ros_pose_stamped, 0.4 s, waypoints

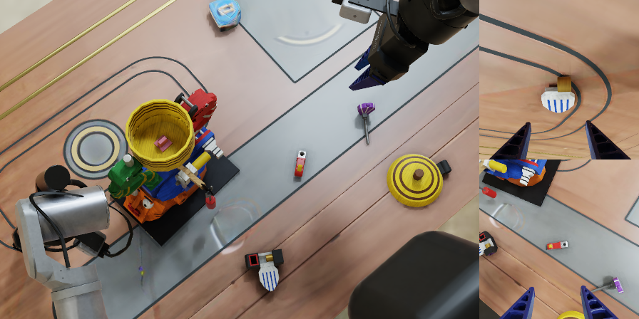R 396 -257 275, 25 43 -87, 53 -81 -24, 41. L 610 280 45, 39 18 -90, -44 90 -1, 50. Camera 142 183 1201, 26 -21 -94, -63 -78 0
right_pose: {position: {x: 0.3961, y: -0.2569, z: 0.2747}, orientation: {x: -0.933, y: -0.251, z: -0.185, w: 0.180}}
right_gripper: {position: 0.0415}
left_pose: {position: {x: 0.6104, y: 0.2805, z: 0.0453}, orientation: {x: -0.220, y: 0.950, z: 0.047, w: 0.215}}
left_gripper: {position: 0.0500}

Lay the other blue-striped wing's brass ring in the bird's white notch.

right_gripper: {position: 0.0401}
left_pose: {position: {x: 0.6204, y: 0.2855, z: 0.0140}, orientation: {x: -0.220, y: 0.951, z: 0.048, w: 0.213}}
left_gripper: {position: 0.0501}
